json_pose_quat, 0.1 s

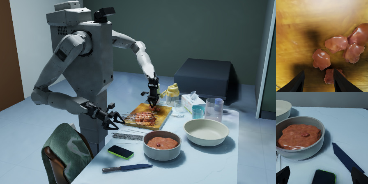R 381 -349 189, 94 -1 -34, -1 -100 2, 89. L 392 273 67, 1 -1 -100, 13 99 -1, 44. Camera 976 -1648 915, -33 88 -34, 94 35 0
{"right": {"position": [0.381, -0.349, 0.189], "rotation": [0.009, 0.818, 0.001, 0.575], "gripper": 0.089}, "left": {"position": [0.392, 0.273, 0.067], "rotation": [0.004, 0.067, 0.998, -0.004], "gripper": 0.044}}

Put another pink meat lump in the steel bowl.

{"right": {"position": [0.380, -0.349, 0.186], "rotation": [0.008, 0.818, 0.001, 0.575]}, "left": {"position": [0.389, 0.274, 0.046], "rotation": [-0.001, 0.086, 0.996, 0.000]}}
